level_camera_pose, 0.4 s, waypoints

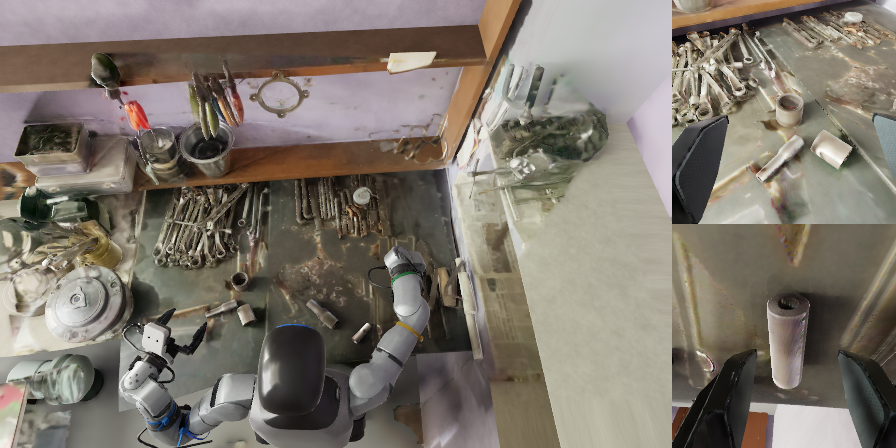R 218 1077 363, 2 96 -26, 99 2 15, 47. L -321 924 267, 37 27 89, 92 -2 -38, 82. Camera 1119, 2 87 49, 100 -2 0
R555769341502596474599502515047 L420731317537527589592498462082

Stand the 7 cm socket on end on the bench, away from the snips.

R555769340505595470599500515047
